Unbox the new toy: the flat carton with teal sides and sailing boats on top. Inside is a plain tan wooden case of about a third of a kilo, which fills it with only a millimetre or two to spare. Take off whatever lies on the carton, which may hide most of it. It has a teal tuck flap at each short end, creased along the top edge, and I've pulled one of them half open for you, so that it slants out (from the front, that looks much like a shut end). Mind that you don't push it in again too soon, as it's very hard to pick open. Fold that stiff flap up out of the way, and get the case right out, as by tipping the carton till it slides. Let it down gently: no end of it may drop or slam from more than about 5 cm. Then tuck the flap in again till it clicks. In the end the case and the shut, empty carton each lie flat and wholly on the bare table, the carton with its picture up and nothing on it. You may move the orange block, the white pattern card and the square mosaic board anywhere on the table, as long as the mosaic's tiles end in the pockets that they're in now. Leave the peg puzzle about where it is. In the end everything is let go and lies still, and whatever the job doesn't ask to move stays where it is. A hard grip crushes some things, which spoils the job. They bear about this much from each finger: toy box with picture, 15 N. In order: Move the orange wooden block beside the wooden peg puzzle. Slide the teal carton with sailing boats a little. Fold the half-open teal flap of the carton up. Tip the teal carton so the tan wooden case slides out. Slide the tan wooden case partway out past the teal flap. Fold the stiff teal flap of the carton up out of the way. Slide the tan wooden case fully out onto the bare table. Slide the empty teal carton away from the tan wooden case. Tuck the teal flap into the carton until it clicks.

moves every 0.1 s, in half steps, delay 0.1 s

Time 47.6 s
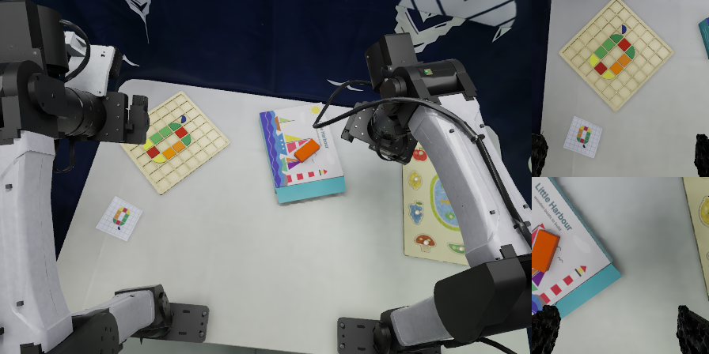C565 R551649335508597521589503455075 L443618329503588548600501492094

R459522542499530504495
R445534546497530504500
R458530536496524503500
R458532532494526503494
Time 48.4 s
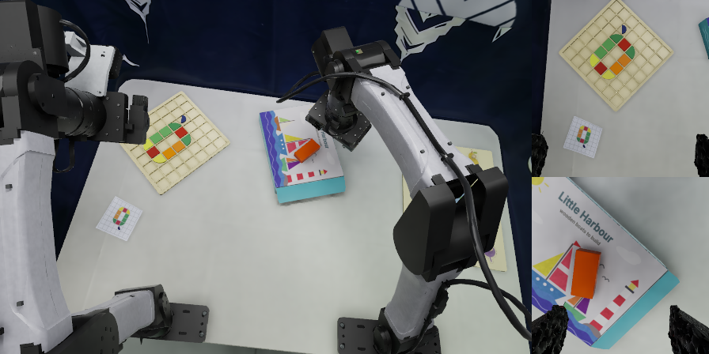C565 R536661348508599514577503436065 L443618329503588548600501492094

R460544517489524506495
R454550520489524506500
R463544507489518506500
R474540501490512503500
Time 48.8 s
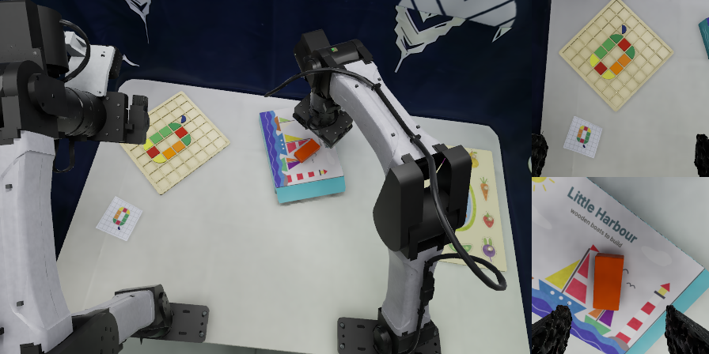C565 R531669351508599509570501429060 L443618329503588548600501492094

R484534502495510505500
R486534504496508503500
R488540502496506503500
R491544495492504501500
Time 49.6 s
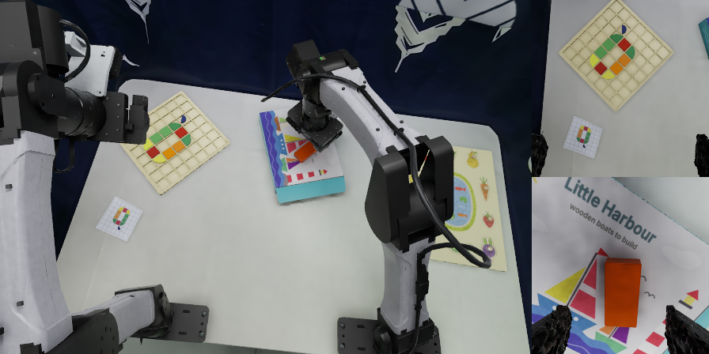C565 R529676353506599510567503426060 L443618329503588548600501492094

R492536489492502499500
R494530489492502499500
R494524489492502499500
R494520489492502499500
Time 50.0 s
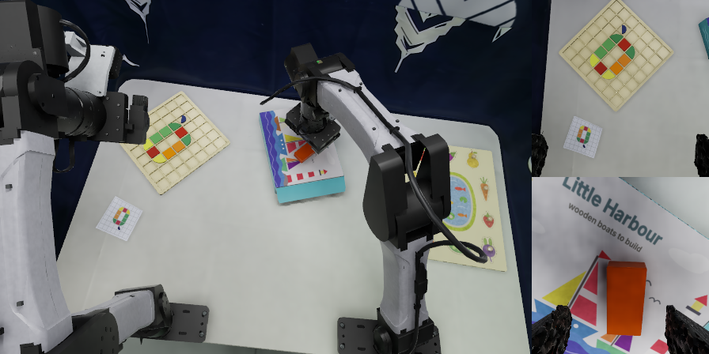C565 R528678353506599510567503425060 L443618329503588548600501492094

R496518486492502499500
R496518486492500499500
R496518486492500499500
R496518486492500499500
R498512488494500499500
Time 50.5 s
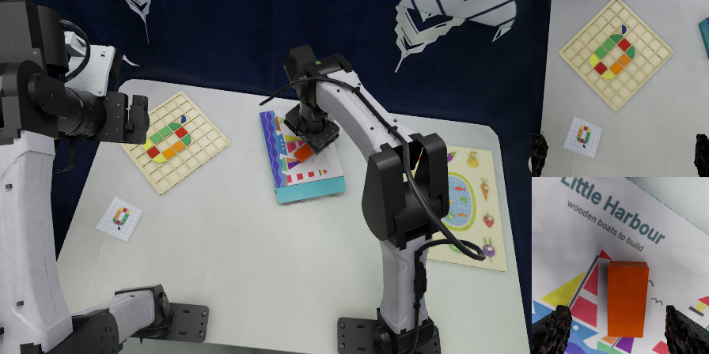C565 R528679353506599508567502425060 L443618329503588548600501492094

R501506492
R501500494
R503498496
R503498496
R501498496
R501498496
R501498496
R501498496
R501498496
R501498496
hold
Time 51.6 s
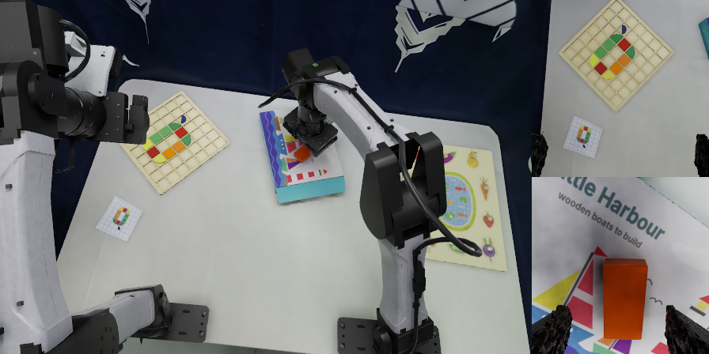C565 R527680352506600507566501425060 L443618329503588548600501492094

hold
hold
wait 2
R500508500500502500494
R500518498500504500494
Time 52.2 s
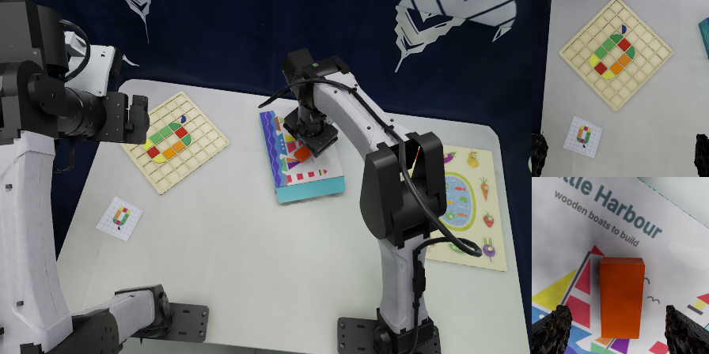C565 R528680352507600506566500425058 L443618329503588548600501492094

R500526498500504502491
R496526503502504502493
R492520513506502503489
R489514522509502505493
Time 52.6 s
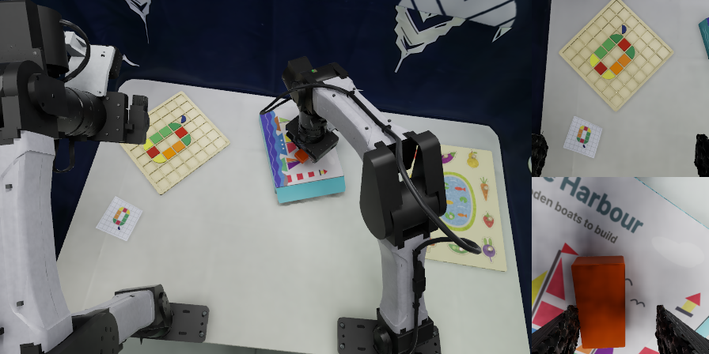C565 R529684348508600501565496424045 L443618329503588548600501492094

R489510522509502505475
R491508521509502505478
R492508519506500503489
R492510519506500503493
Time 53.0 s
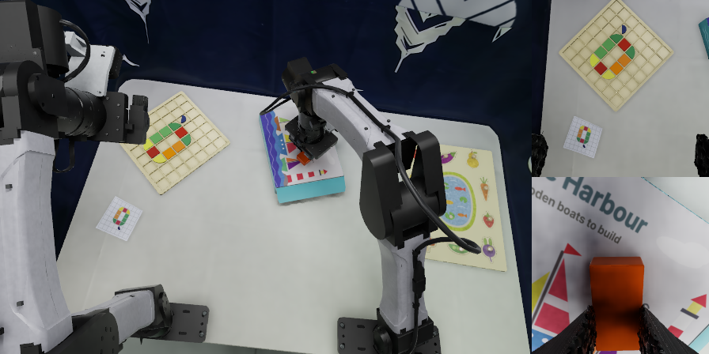C565 R528684349507600502565497424028 L443618329503588548600501492094

R492508519506500503493
R492508519506500503493
R494488515506500503490
R494468515506500503490
R494448515506500503490
R494430515506500503504
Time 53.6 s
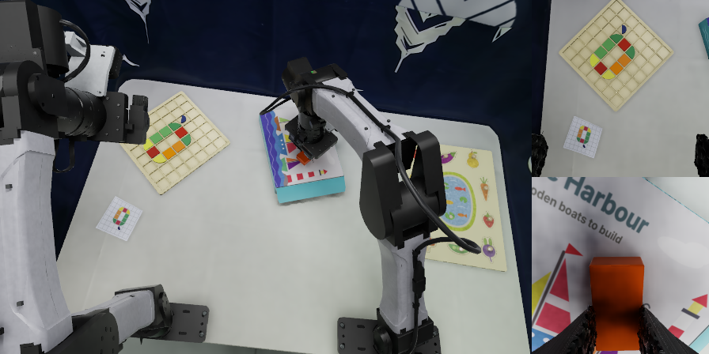C565 R527683350506600504565499424028 L443618329503588548600501492094

R499440504
R506460487496500499490
R511476478492500497490
R510476481492500497504
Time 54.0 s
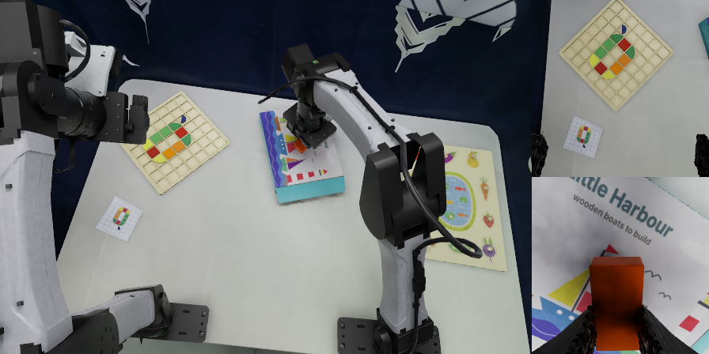C565 R526679353505600508565503424028 L443618329503588548600501492094

R510476483494500497500
R508476485494500497490
R508482487
R507486489496500499504
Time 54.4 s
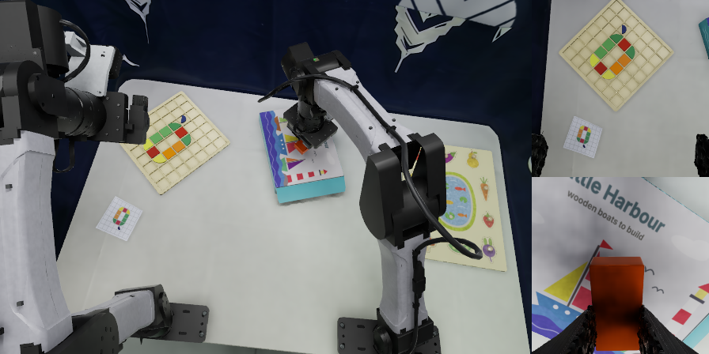C565 R527677352505600506565501424028 L443618329503588548600501492094

R505492493
R503494496500500498490
R502494500
R500494502502500500504
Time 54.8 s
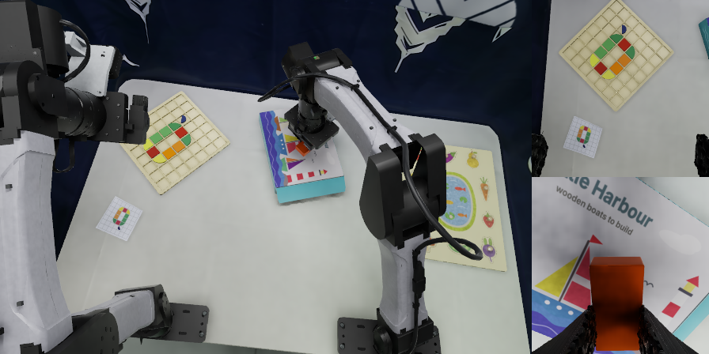C565 R527676351506600504565499424028 L443618329503588548600501492094

R501496504
R501496504504500499490
R501496504
R501496504502500500504
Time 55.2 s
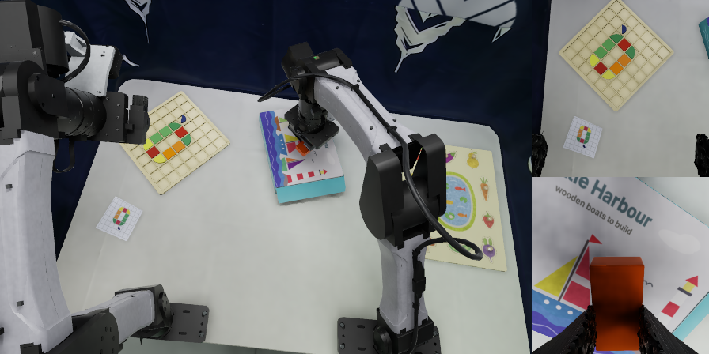C565 R527676351506600504565499424028 L443618329503588548600501492094

R501496504
R501496504502500500490
R501496504
R501496504502500500504
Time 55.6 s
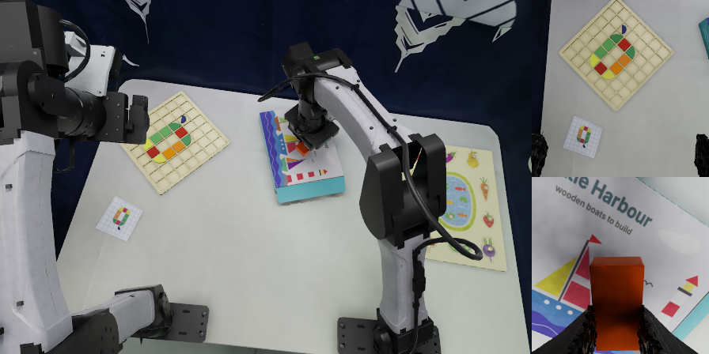C565 R527676351506600504565499424028 L443618329503588548600501492094

R501496504
R500498502502500500490
hold
R530500500502484500504
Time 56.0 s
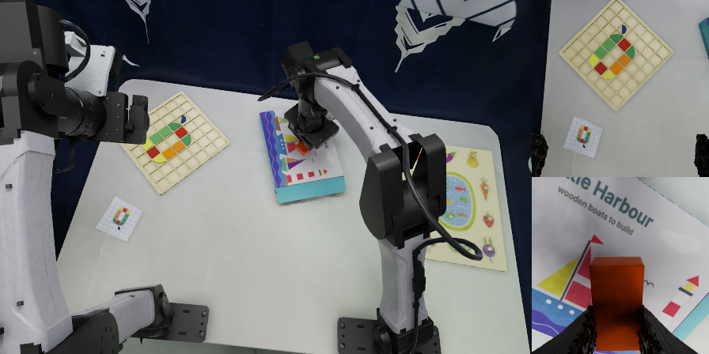C565 R527676351506600504565499424028 L443618329503588548600501492094

R560502498502468500500
R556502497502470500490
R567500503504462501490
R567504505506454503504
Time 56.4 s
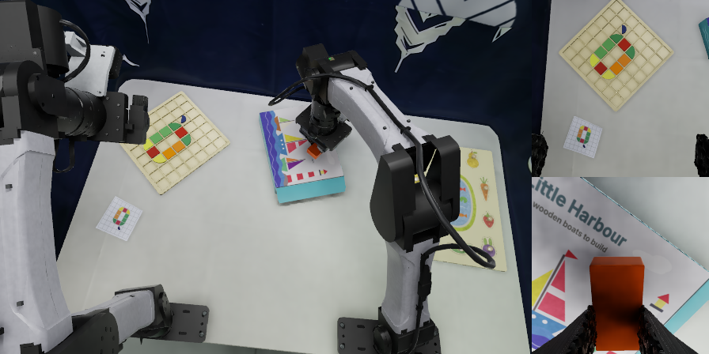C565 R536676350506600504572498431028 L443618329503588548600501492094

R551508501504460501500
R557506505504456503490
R561506506506450503490
R547506502504456503504
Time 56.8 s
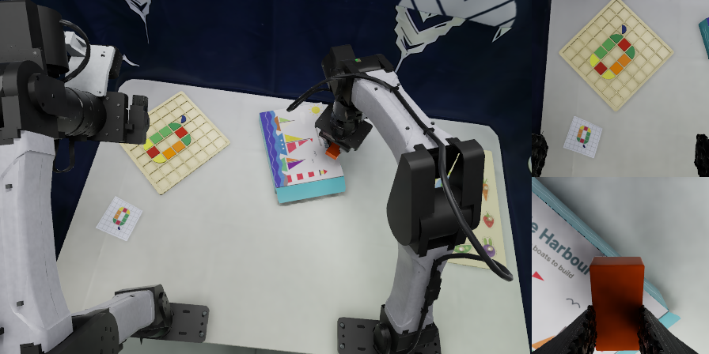C565 R546677349506600504584497446028 L443618329503588548600501492094

R557504503505454505500
R559506504505448505490
R543506502505456507490
R553508501505454507504
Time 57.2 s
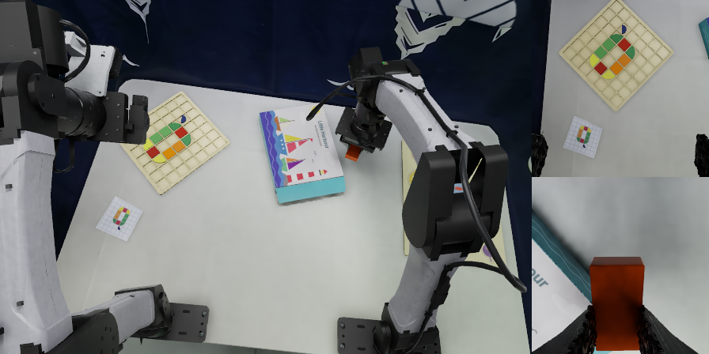C565 R558677348506600504592496462028 L443618329503588548600501492094

R557508503505448507500
R541506503505458507490
R545516504505462507490
R543528502507462507504
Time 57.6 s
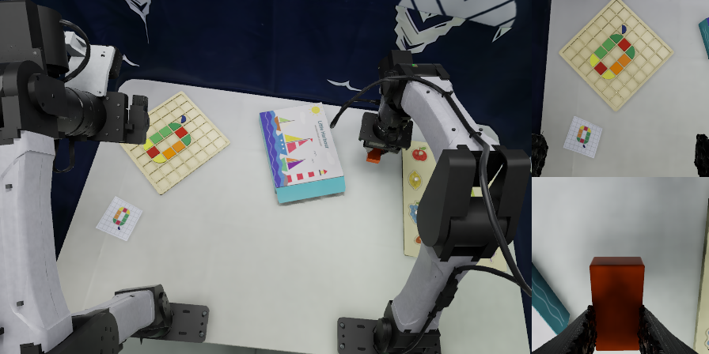C565 R568678347505600504597496478028 L443618329503588548600501492094

R543548502505468507500
R543562504507478507490
R532562510509484507490
R520568512507488507504
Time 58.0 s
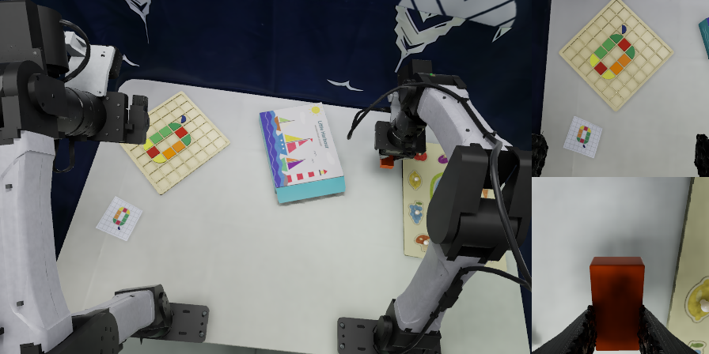C565 R576684346504600504599496488027 L443618329503588548600501492094

R506560513507490507500
R500558512505492507490
R495558507501494508490
R493560505499494508504
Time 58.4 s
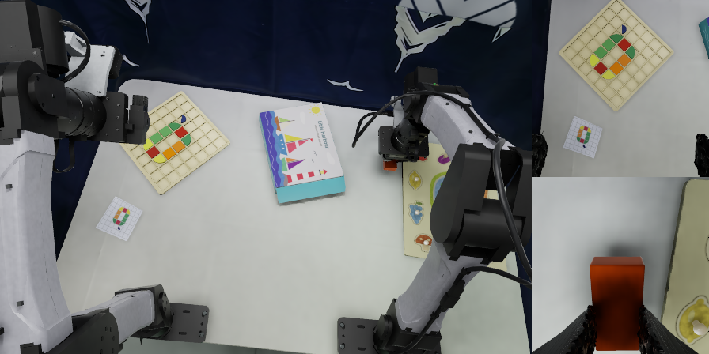C565 R578687347505600508599496490027 L443618329503588548600501492094

R492554503499496508515
R492548499497496508515
R492542499497496508510
R492540497497498508500
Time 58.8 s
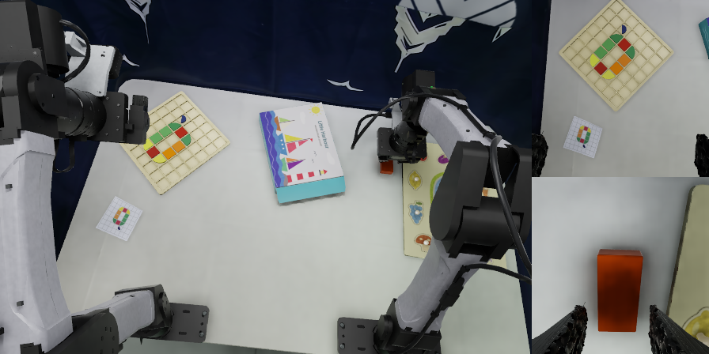C565 R578689348505600509600496491041 L443618329503588548600501492094

R492540497497498508500
R492540497497498508500
R493504495497498506507
R496462499499498504507
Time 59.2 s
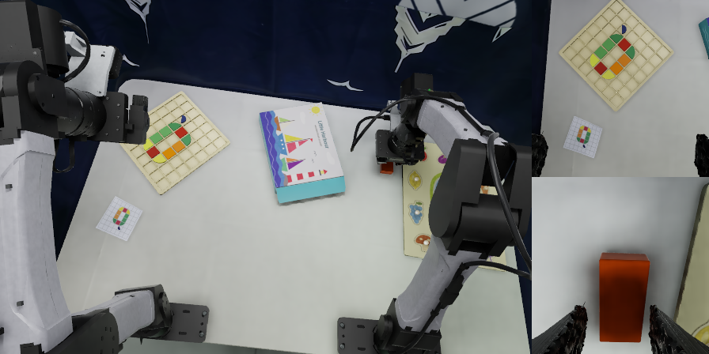C565 R577693347502600507600499491044 L443618329503588548600501492094

R498422500500498502510
R498394502502498502507
R497408496
R498430486
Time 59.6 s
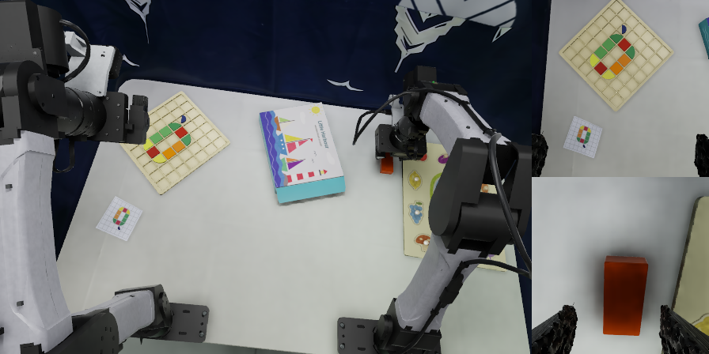C565 R577686350501600508600499492054 L443618329503588548600501492094

R498450482
R498458486
R497458492
R497458494
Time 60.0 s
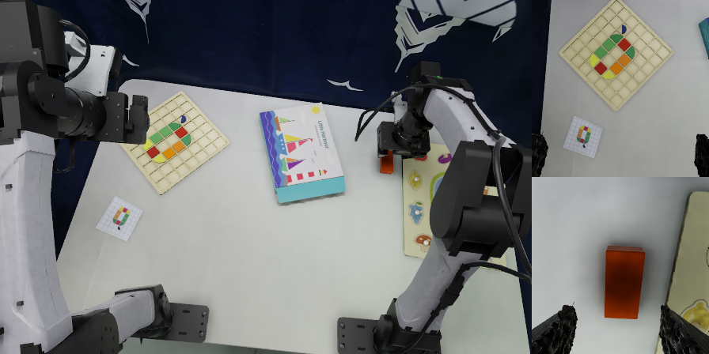C565 R577684348501600506600500492054 L443618329503588548600501492094

R498460498
R500470500
R500488500
hold
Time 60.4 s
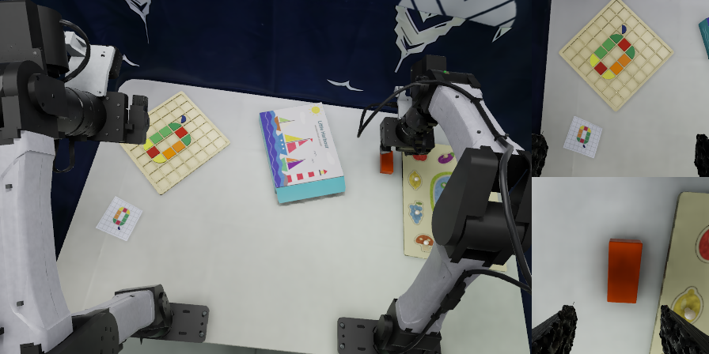C565 R577679348501600509600500492054 L443618329503588548600501492094

R500506498
R500506500
R500506500
R500506500
R500506500
R500506500
R500506500
R500506500
R500506500
R500504500
R500504500
R500504500
R500504500
R500504500
R500504500
R496498503504490501495 L518522512500512500495
R491490505508478503495 L537542521500522500495
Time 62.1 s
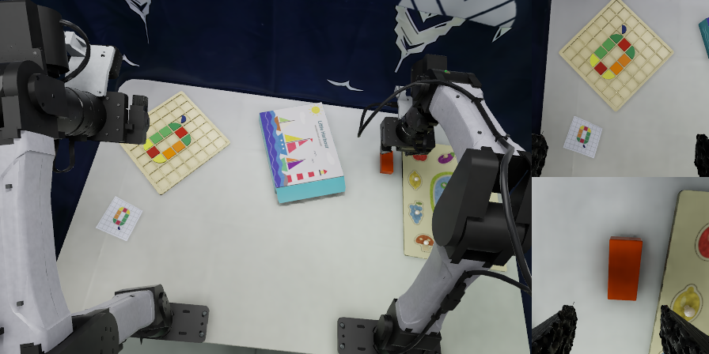C565 R577679348501600508600500493053 L443619329503588548600501492092

R489488508511474505500 L544550526502528500495
R485478512515470506495 L553548533506534499495
R484468518521466507495 L556542541510538499495
R486464518521468505495 L556538539512536496495
